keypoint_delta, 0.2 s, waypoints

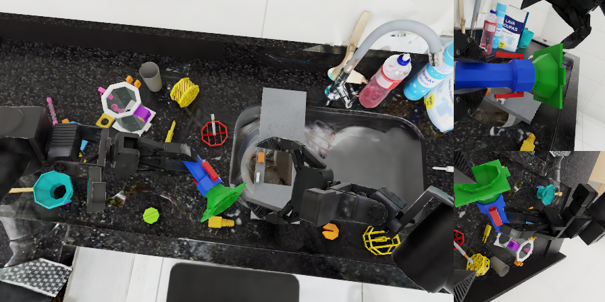R 38 637 164, -80 47 37, 17 -41 90, 103. L -81 709 203, 92 39 0, -36 86 -37, 34. Camera 884, 0 95 31, 100 0 0

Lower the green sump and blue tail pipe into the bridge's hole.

R500500500500500500500500500 L498496503505489504493519504
